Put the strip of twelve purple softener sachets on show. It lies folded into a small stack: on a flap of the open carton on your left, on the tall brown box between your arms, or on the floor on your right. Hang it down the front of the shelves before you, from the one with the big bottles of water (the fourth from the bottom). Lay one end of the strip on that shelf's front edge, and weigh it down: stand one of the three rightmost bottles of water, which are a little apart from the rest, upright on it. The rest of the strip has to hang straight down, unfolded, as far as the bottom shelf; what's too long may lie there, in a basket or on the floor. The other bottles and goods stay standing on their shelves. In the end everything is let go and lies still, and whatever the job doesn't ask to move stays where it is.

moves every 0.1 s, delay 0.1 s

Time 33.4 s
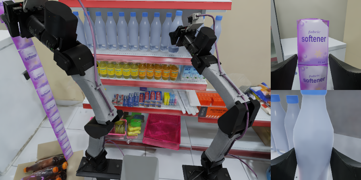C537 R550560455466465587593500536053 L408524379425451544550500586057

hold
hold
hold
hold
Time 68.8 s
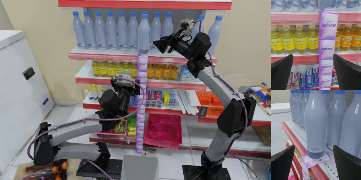C537 R528565443425464556559501581071 L494604413515466593599500484073

hold
hold
hold
hold
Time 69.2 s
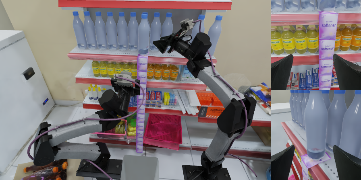C537 R528565443425464556559501581071 L494604413515465593599500484073

hold
hold
hold
hold
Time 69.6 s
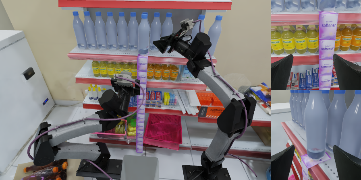C537 R528565443425464556559501581071 L494604413515465593599500484073

hold
hold
hold
hold
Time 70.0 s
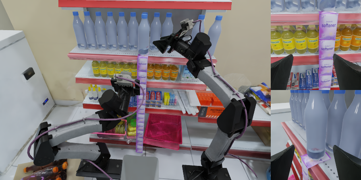C537 R528565443425464556559501581071 L494604413515465593599500484073

done
